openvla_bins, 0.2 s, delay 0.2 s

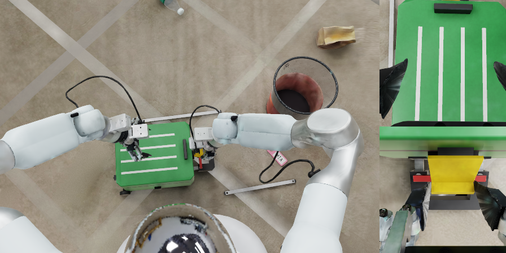R 45 98 1360, -25 31 92, -10 -95 30, 48. L -138 57 1213, 50 22 84, 10 95 -31, 92. Camera 1425, 0 -30 -95

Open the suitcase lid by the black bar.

129 128 128 128 128 129 171 128 128 128 128 128 128 255
